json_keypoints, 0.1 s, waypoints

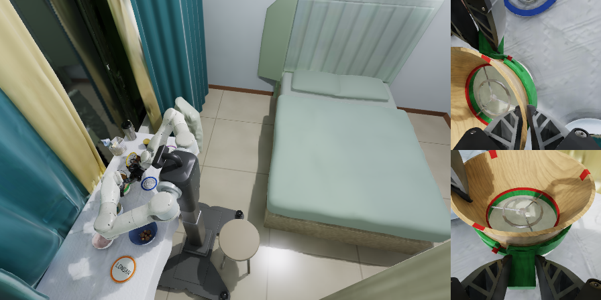R 430 -112 71, 60 43 -68, 58 -82 -1, 24. L 452 -18 105, 21 -23 -95, -60 73 -31, 3. Camera -374 658 1519, 10 -62 -78, -99 -16 0
{"right": {"points": [358.4, -163.1, 152.5, 417.5, -94.1, 71.1, 442.8, -129.9, 70.9]}, "left": {"points": [426.4, 10.1, 219.0, 445.1, -8.9, 101.4, 459.2, -26.1, 108.8]}}

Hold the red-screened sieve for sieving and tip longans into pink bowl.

{"right": {"points": [358.3, -164.3, 152.4, 423.8, -104.4, 71.0, 435.5, -120.8, 70.9]}, "left": {"points": [455.3, 28.7, 219.1, 468.3, 3.8, 102.0, 475.4, -13.9, 108.3]}}
